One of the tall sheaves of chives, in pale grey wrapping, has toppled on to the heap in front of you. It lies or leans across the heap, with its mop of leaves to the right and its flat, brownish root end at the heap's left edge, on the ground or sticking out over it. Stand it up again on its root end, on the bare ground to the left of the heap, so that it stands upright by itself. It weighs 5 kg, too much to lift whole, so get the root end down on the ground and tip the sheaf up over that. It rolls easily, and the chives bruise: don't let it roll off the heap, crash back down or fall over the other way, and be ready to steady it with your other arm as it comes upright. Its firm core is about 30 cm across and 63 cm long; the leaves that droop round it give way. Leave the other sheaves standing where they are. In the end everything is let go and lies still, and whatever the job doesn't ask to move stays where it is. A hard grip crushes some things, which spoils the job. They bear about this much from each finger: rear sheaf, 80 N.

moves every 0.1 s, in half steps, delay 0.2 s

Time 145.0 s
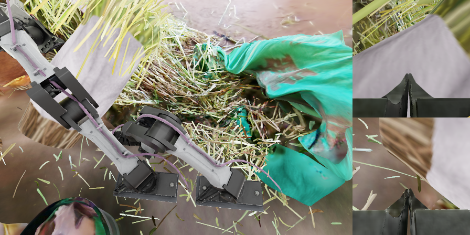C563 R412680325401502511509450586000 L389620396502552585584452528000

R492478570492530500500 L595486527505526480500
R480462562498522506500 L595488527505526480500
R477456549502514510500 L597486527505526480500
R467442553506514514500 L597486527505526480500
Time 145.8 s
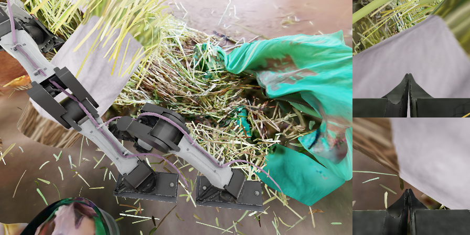C563 R408676333403503522518454587000 L389620396501552585584453527000

R458436557512518516500 L597482523503524480500
R460436557512518516500 L599482521503524480500
R460436557512518516500 L599482521503524480500
R461436555512518516500 L600482519503524480500
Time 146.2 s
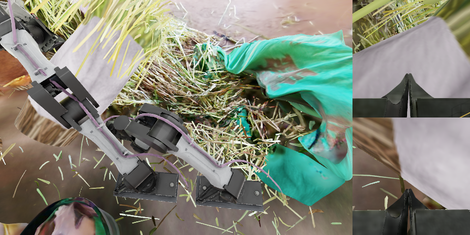C563 R405677333402503521518454587000 L389619397501552586584454527000

R461436555512518516500 L600482519501524480500
R463436555512520516500 L600482517501524480500
R467436555510520516500 L600482517501524480500
R467436555510520514500 L600482515503524478500
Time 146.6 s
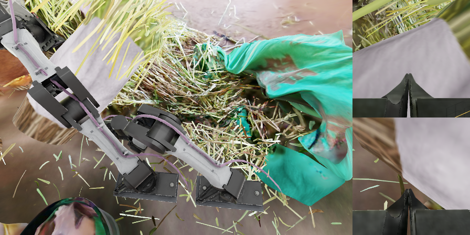C563 R402678334402502521518454587000 L389619397500552585585455528000

R465436555510518514500 L600482513503524478500
R467434555510518514500 L600484513503524478500
R473434553512518516500 L600484511501524476500
R479434551512520516500 L600484511501524476500
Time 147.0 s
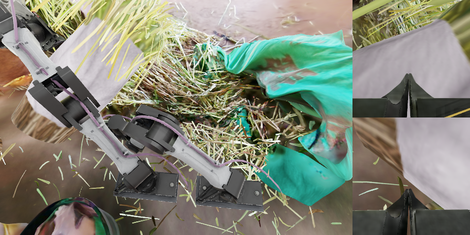C563 R399678335402503521518454587000 L389619398499552585585456528000

R479434551512520516500 L600484511501524476500
R481434552510520516500 L600484511501524476500
R481434552510518514500 L600484511501524476500
R481432550510518514500 L600484511501524476500
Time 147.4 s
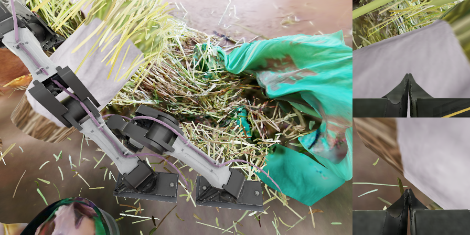C563 R399678335402502521518454587000 L389619398499552585585456528000

R481432550512518516500 L600484511501524476500
R481432550512518516500 L600484511501524476500
R475432547512514514500 L602482513503524478500
R469430543512510514500 L604480517503526478500
R465426539512506514500 L606482515503526478500
R465424537512504514500 L608480515503526478500
R461422539514504516500 L610482513503526478500
R459420543514504516500 L610482513501526478500
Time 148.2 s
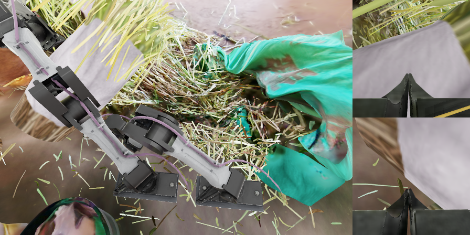C563 R397679335402504521517455588000 L390619398499552585585456528000

R459420549514506516500 L610482511501524478500
R459420555514508516500 L610482511501524478500
R460420559516512518500 L610482509501524476500
R462420563516514518500 L610482509499524476500
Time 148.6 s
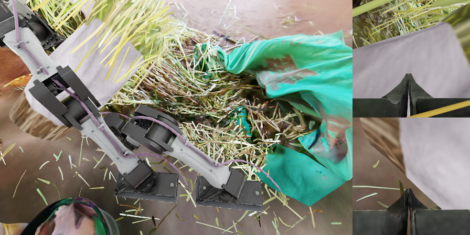C563 R395679336402505519515455588000 L390618399498552586586457528000

R470418561516514518500 L610484507499524476500
R472418563516516518500 L610482505499524474500
R474418565516518516500 L608482505499524474500
R474418569516518516500 L608482503501524474500
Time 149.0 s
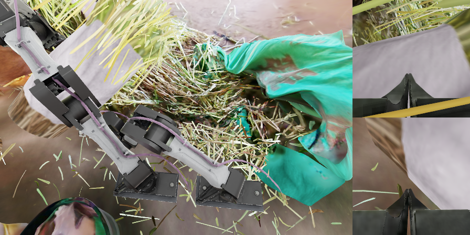C563 R392680337402504518514455588000 L390618399497552585586458529000

R478418567516518516500 L608482503501524474500
R480416570516520518500 L608482503499524474500
R480416572516520518500 L608484501499524474500
R482416572516520516500 L608482501499524474500
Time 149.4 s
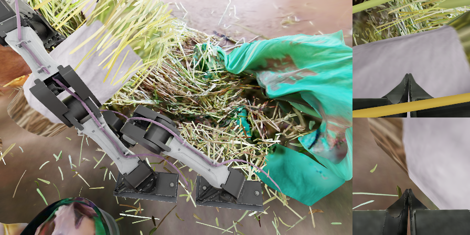C563 R390680338402504518514455588000 L390618399496552586586459529000

R484416570516520516500 L608484501499524474500
R488416568516520516500 L608484501499524472500
R488416568516520516500 L608484501499524472500
R490416568516520516500 L608484501499524472500
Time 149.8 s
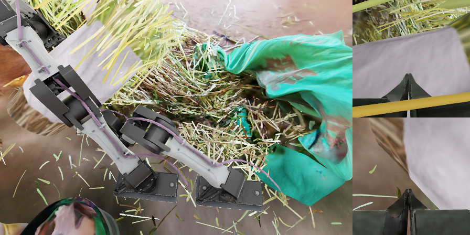C563 R389681339402504518514455588000 L390618399496552586587459529000

R490414568516520516500 L608484501499524472500
R490414568516520516500 L608484501499524472500
R490414568516520518500 L608484501499524472500
R507430548512516514500 L594492498497520476500
R525446529510512510500 L582502498495516478500
R540462509506508506500 L570510496492512482500
R562472502500508500500 L560520494488510482500
R580486494494506490500 L548530491486506484500
R586508486488504484500 L538538491484502486500
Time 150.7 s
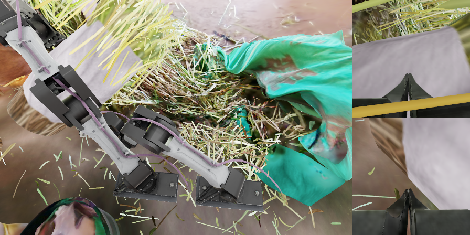C563 R393677338402499519517453587000 L390618399496552585587459529000

R594518488485506480500 L542538487484502486500
R596514491485506480500 L544538483486504486500
R598504495484506482500 L547538481486504486500
R598496501484508486514 L549538477484504484500
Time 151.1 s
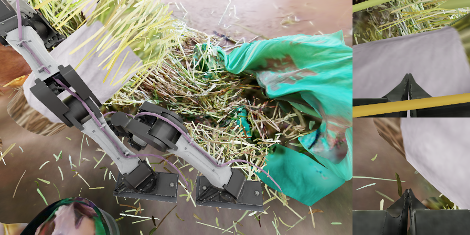C563 R407678336403507522516456588000 L390618399495552586587460529000

R600496503482508486506 L549538475484502482500
R600500501480508485500 L551536473484504482500
R600498501480508487500 L551532471484504482500
R600498501480508489506 L553532469484504482500
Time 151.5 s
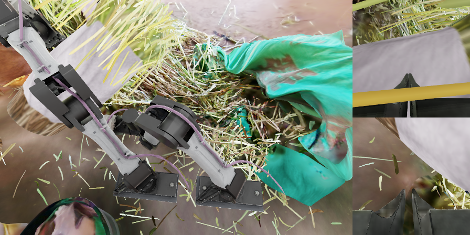C563 R421675337405513527519459589003 L390618399493551586587461530000

R600500501478510491507 L555534469484504482500
R600500501478510491510 L555534469486504482500
R598500501478510493507 L557534469487506480500
R596498501478510493500 L557536469485506480500
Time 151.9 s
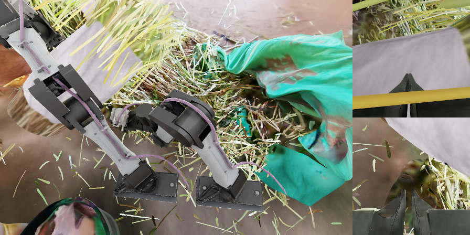C563 R436671340407517532524463590011 L391617397491550586587463531000

R596498501478510495509 L561536466485506478500
R596496501478510495508 L563536462487506478500
R596498499478510497500 L565536460487506478500
R594498498478508497510 L567538458487508478500
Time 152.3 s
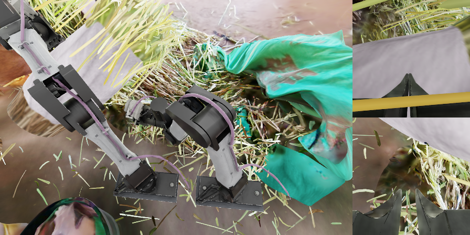C563 R450667344410518539531468589023 L391617396488550586587464533000

R594498496478508499510 L569540460487508476500
R590498494480508499506 L571542462487508476500
R588496494482506502513 L573544464487510476500
R588496494482506504513 L573546464487510476500
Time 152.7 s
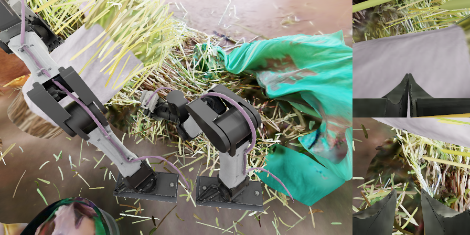C563 R464662349413519545539472588032 L392616391485550586587466535000

R586498494482506504507 L575546464487510476500
R584496490484504506516 L577546460485510474500
R580496490486502508516 L579548460485510474500
R580496490486502508509 L577550460487510474500
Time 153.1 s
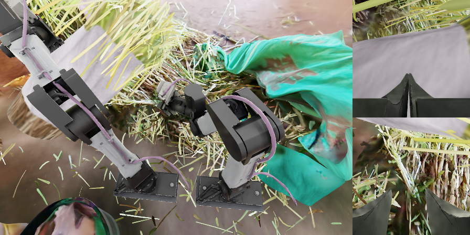C563 R478656354416516551546474585052 L393615389483548586587467536000

R576498492486502510516 L577554462487512474500
R574494492486502512515 L577556462485512472500
R570496494486500512508 L577558462485512472500
R566492500488500514511 L577560462485510472500
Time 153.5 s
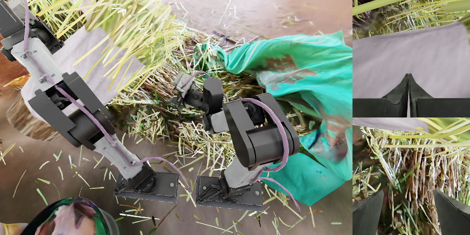C563 R492651358418511556553476581075 L395613385481547586587468537000

R564486508492500514511 L577562462485510474500
R560482516492500514506 L575564464485510474500
R538494507490498510500 L571566472485512472500
R528504513488496510500 L569568474485512472500
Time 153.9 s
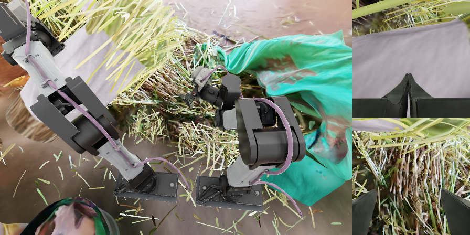C563 R505645363420504560558477578086 L397612382479546586587469537000

R522512517486496510500 L569568476485512472500
R527512525486498510500 L569570474485512472500
R524514519486500510500 L569570476483512472500
R520516515486500508500 L567570478483512470500
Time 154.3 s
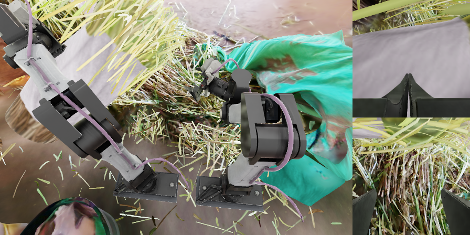C563 R510641368420500560559476577086 L398612380479546586587469538000

R516520510484498508500 L565572480483512472500
R514522508484498506500 L565572480483512472500
R512524502484500506500 L565572480483512472500
R506526496486500506500 L567572478485512472500
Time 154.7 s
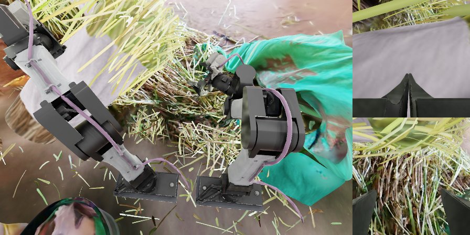C563 R512640371420498560559477577086 L399612379479546586587470538000

R504528494484500506500 L569572474485510472500
R504532494484500504500 L569574470483510472500
R504532494482500504500 L569574472483510472500
R504532494484500504500 L565576480483512472500
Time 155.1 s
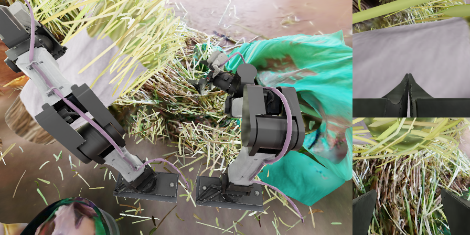C563 R512639371420497560559477577086 L400611377478545587587470538000

R504526494486500504500 L560576484483512470500
R502518494490498502500 L558576488483512470500
R500512494494498502500 L558576488483512470500
R500506496 L558576488483512470500
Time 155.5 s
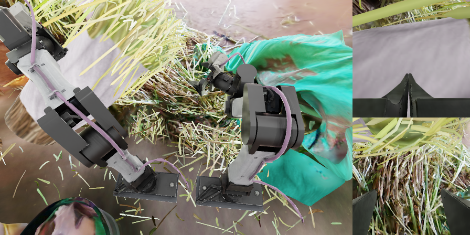C563 R513642371420500561560483578086 L401611376477545586587470538000

R500504498 L558576488483512470500
L558576488483512470500
L558576488483512470500
L558576488483512470500
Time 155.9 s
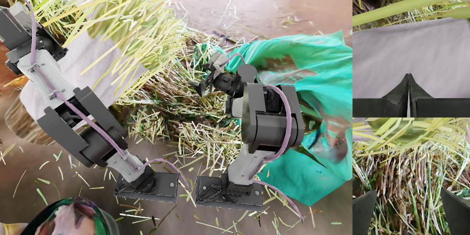C563 R513642371420500560559484579086 L401611376477545586587470538000

L558576488483512470500
L558576488483512470500
L558576488483512470500
L561578478485510472500
L561580470485506474500
L565584460483506474500
L563586456483504474500
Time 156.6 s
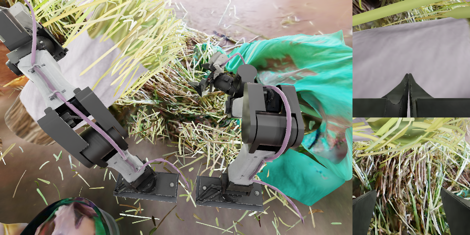C563 R513642371420500560559484579086 L401611375477544587588471538000

L563588456483504474500
L561590458483504474500
L561590460481504471500
L559592460481504473500
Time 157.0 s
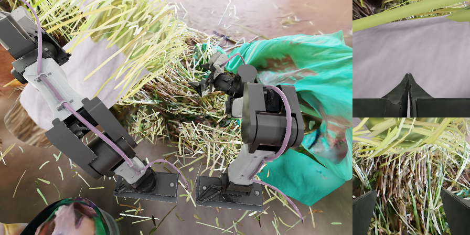C563 R513643371420500560559484579086 L405610369475542587588471539000

L557592461483504474500
L557594459483504474500
L555594461483502474500
L553590463483502474500
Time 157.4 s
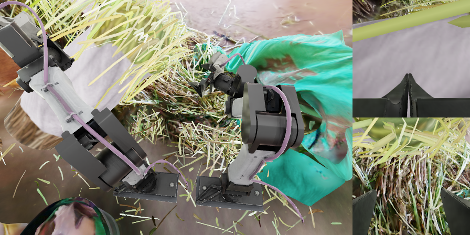C563 R513643371420500560559484579086 L409611364474541587587472539000

L551588465485502476500
L549588465485502476500
L549588465485502478500
L549588465485502478500
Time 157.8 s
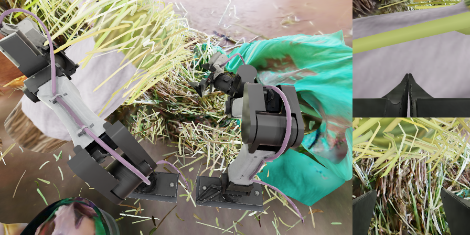C563 R513643371420500560559484579086 L412611359473540588587472540000

L541588475485502476500
L539586477485502476500
L537586477485502476500
L539586475483502478500
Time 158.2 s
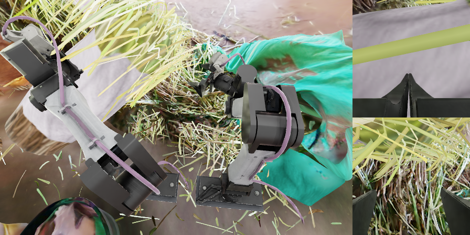C563 R513643371420500560559484579086 L415612356472539588587472540000

L537586479483502478500
L535586481483502478500
L537586477483502478500
L539588473483502478500
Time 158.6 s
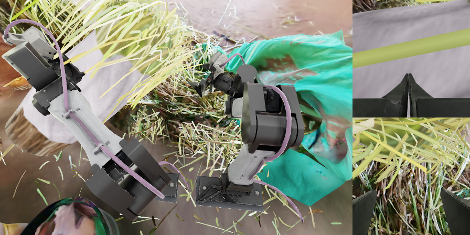C563 R513643371420500560559484579086 L416612354471538588587472541000

L539588473483502476500
L537586477483504476500
L535586481483504476500
L532586483483504476500
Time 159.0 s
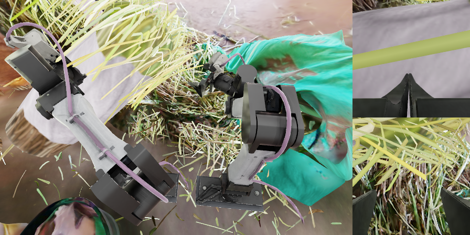C563 R513643371420500560559484579086 L417612353470537588587473541000

L532586485483504476500
L532586485483504474500
L532586485483504474500
L532586485481504473500
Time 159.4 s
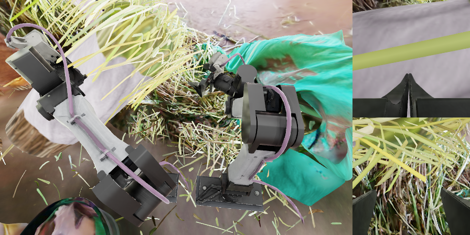C563 R513643371420500560559484579086 L417612352470537588587473541000

L532586485483504474500
R489516522502494498500 L528574487485504478500
R477532545504488498500 L526564487485504480500
R473530553506486498500 L524560489487504480500
R466520559512484498500 L522554489486504482500
R458516563516480496500 L518546488488502484500
R458516557512480498500 L518540490488502486500
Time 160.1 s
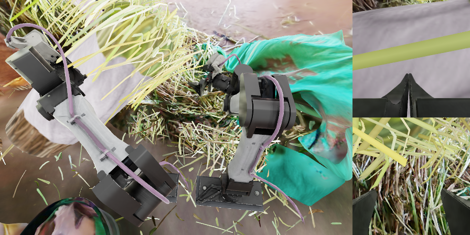C563 R512650378418500557556484581086 L417612352470537588587473541000

R457522555512480498500 L514532492490502488500
R454520559514478498500 L510520492494502490500
R457518555512480498500 L510516492494502492500
R455520555512478498500 L508508494496502496500
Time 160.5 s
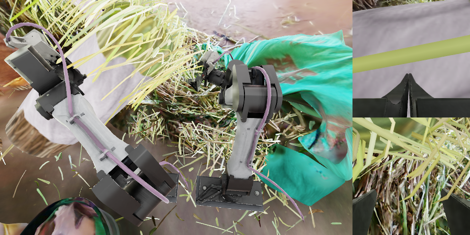C563 R507656388413498550549480585086 L417612352470538588587472541000

R450520559514476498500 L506498494498502498500
R453518553512478498500 L504496494
R445520549510476500500 L506500492
R439518552512474502500 L506502492
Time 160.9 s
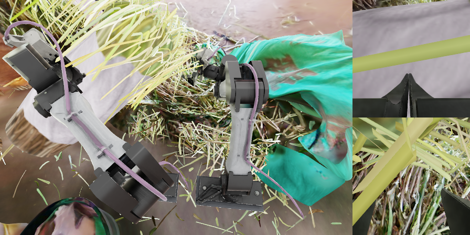C563 R502662398409496542541476588086 L417612353471539587587472541000

R443514547510476502500 L506502490
R435514540508474504500 L506502490
R431504538510474504500 L506502490
R429500534508474506500 L506502490
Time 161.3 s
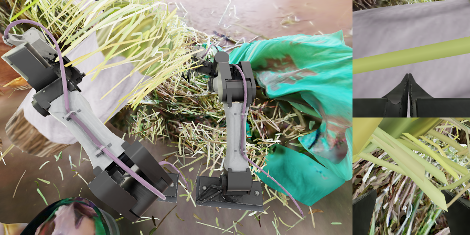C563 R495667406405493531531470590086 L417612353471539587587472541000

R446500517502480504500 L506502490
R452498509498486502500 L506502490
R454492507500488502500 L506502490
R452488511502490502500 L506502490
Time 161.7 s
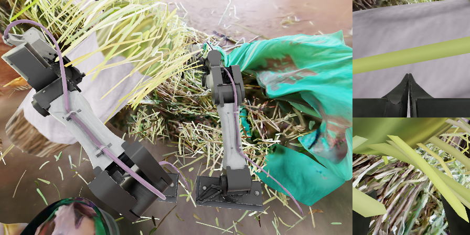C563 R488668411403490521523467592086 L417612353471539587587472541000

R460494505500492502500 L506502490
R464498503500492500500 L506502490
R468498505500494500500 L506502490
R466494507502494500500 L506502490
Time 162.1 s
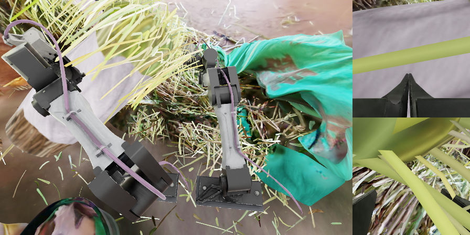C563 R484668412402489518520466592086 L417612353471539587587472541000

R464494505504494502500 L506502490
R462494505504494502500 L506502490
R464496503502494502500 L506502490
R470494503 L506502490
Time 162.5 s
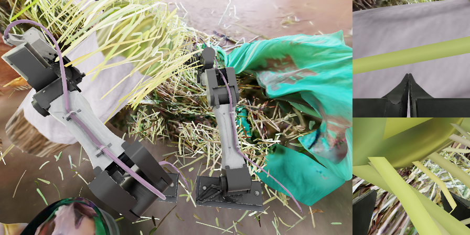C563 R481668413402489516519466592086 L417612353471539587587472541000

R476494503 L506502490
R480494501 L506502490
R480496501 L506502490
R480496499 L506502490
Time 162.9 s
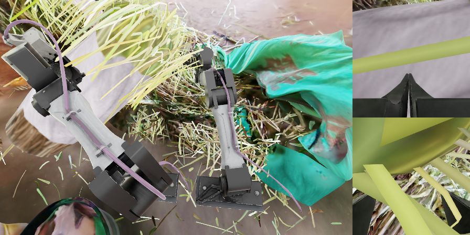C563 R480667413402489515518465592086 L417612353471539587587472541000

R480496499 L506502490
R484496500 L506502490
R490496502 L506502490
R498498502 L506502490
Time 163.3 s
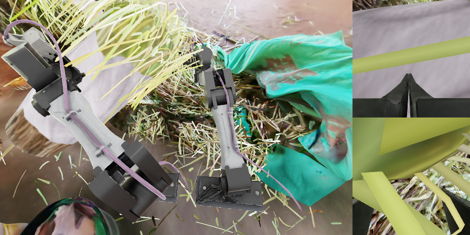C563 R478667413402489514517465592086 L417612353471539587587472541000

L506502490
L506502490
L506502490
L506502490
R502492502 L506502490
R500484502 L506502490
R500476500 L506502490
R500468500 L506502490
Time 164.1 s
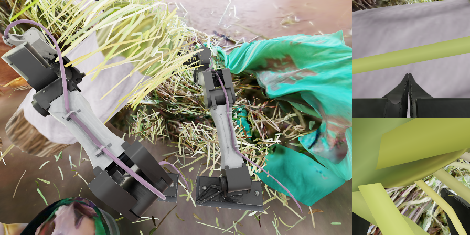C563 R477667413402489514517466593086 L417612353471539587587472541000

R500460498 L506502490
R500450498 L506502490
R498442498 L506502490
R498430498506500500500 L506502490
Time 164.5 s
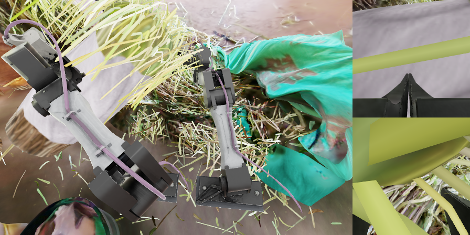C563 R477668413402489514517468593086 L417612353471539587587472541000

R498418500510500500500 L506502490
R498414500512500500500 L506502490
R498418498512500500500 L506502490
R498424496510500500500 L506502490
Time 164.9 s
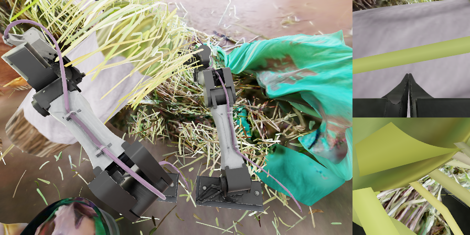C563 R477665413402490515517470594086 L417612353471539587587472541000

R498428496510500500500 L506502490
R496422496512500500500 L506502490
R496414496514498500500 L506502490
R496406496514498500500 L506502490
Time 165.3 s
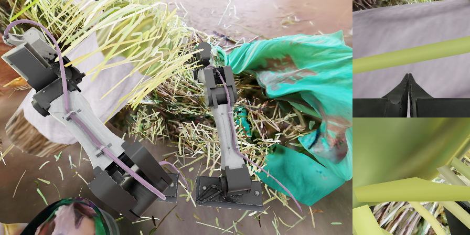C563 R477664413402490515517472594086 L417612353471539587587472541000

R496398496516498502500 L506502490
R494390496516500502500 L508502490
R494382496518500502500 L506502490
R494374496518498502500 L506502490
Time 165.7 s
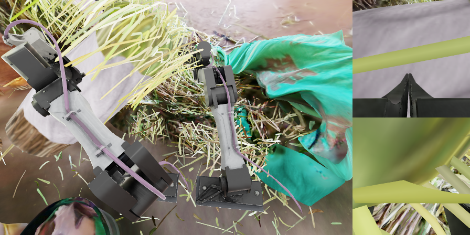C563 R477664413402491515517473595086 L417612353471539587587472541000

R494366496520498503500 L508502492
R494362496520498503500 L508502490
R492354496522498505500 L508502490
R492354498522498505500 L508502490
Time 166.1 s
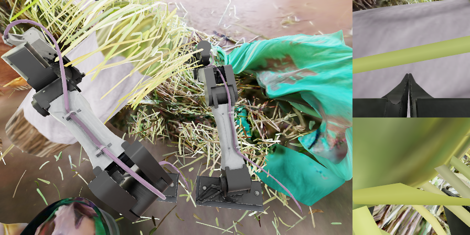C563 R477664413402492516517475595086 L417612353471539587587472541000

R492354498522498505500 L508502490
R494354498522498505500 L508502490
R494354498522498505500 L508502490
R492356498522498505500 L508502490
